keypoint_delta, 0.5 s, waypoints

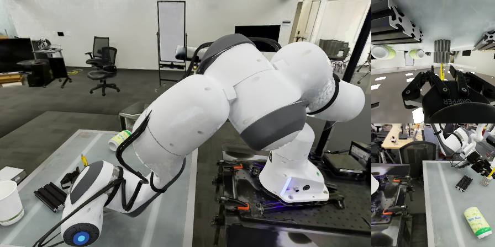R -346 489 574, -39 24 89, -91 1 -41, 54. Camera 573, 1 47 88, 100 -1 0

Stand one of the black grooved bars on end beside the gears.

R526486458491504497500505498
